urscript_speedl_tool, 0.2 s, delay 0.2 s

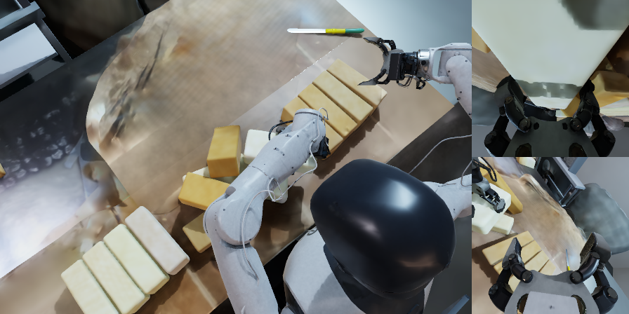R 354 868 596, -96 23 19, 3 -55 84, 120. L 145 1077 401, -14 98 14, -19 12 -98, 109. Camera 1257, 0 94 33, 100 0 0

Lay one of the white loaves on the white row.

speedl(in_tool([0.000, 0.000, 0.000, 0.00, 0.00, 0.00]), a=5) # right
rq_move(0) # right
speedl(in_tool([-0.012, -0.010, -0.066, 0.00, -0.01, 0.00]), a=5) # left
rq_move(111) # left
